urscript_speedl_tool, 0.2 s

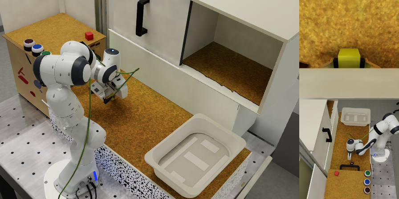R -126 1220 1437, -2 100 2, 71 3 -70, 36. Camera 1258, 4 65 75, 100 -6 0

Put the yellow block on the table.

speedl(in_tool([-0.002, 0.001, 0.016, 0.00, 0.00, 0.00]), a=5)
rq_move(255)
